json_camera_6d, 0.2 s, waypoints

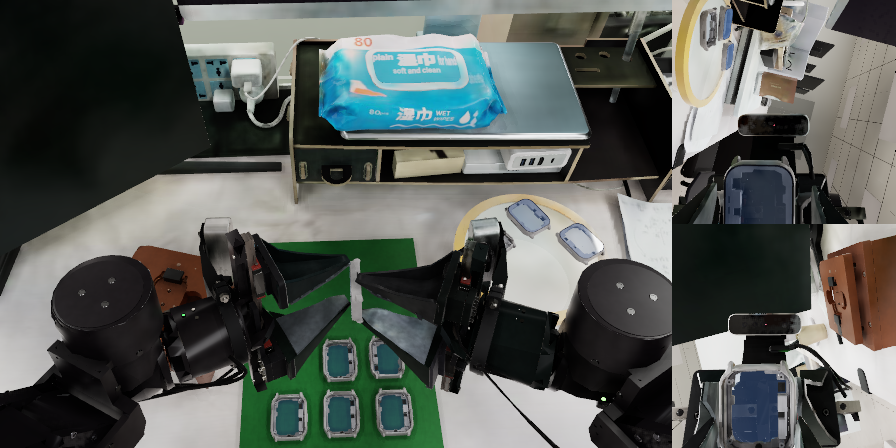R 27 63 476, -92 -23 31, 2 77 64, 36. L 1 54 486, 89 -30 35, 0 -76 -65, 48. Camera 604, 0 -60 -80
{"right": {"position": [0.027, 0.063, 0.476], "rotation": [0.388, -0.600, 0.699, 0.024, 0.765, 0.643], "gripper": 0.036}, "left": {"position": [0.001, 0.054, 0.486], "rotation": [-0.455, -0.580, 0.676, 0.000, -0.759, -0.651], "gripper": 0.048}}

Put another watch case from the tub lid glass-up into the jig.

{"right": {"position": [0.023, 0.062, 0.475], "rotation": [0.391, -0.600, 0.698, 0.022, 0.764, 0.645], "gripper": 0.025}, "left": {"position": [0.001, 0.054, 0.486], "rotation": [-0.455, -0.579, 0.676, 0.000, -0.760, -0.650], "gripper": 0.048}}
